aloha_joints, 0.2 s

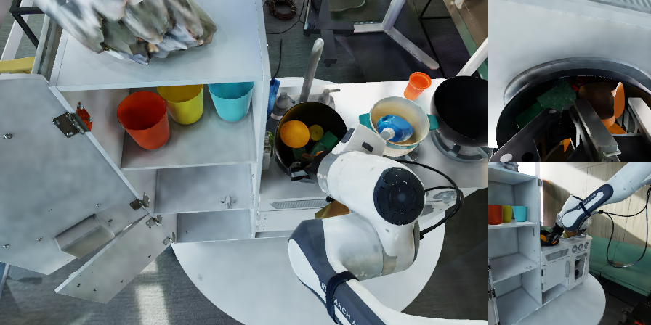R joints -42 15 47 -120 -13 166 -5, 704 62 11, 54 15 -83, -26 97 0, 31. Camera 364 201 682, 45 1 -89, 1 -100 0
[-0.730, 0.269, 0.814, -2.093, -0.228, 2.893, -0.081, 0.35]

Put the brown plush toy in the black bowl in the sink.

[-0.712, 0.262, 0.791, -2.074, -0.233, 2.915, -0.043, 0.58]
